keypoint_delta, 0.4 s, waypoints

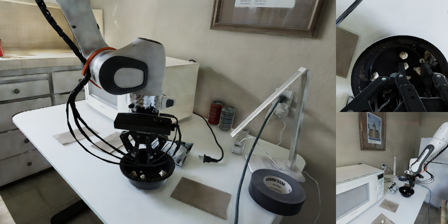R -48 376 534, -1 100 -1, -100 -1 6, 28. Camera 471, 3 37 93, 100 -8 0

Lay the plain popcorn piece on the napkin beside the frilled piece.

R502563501498500501507501501
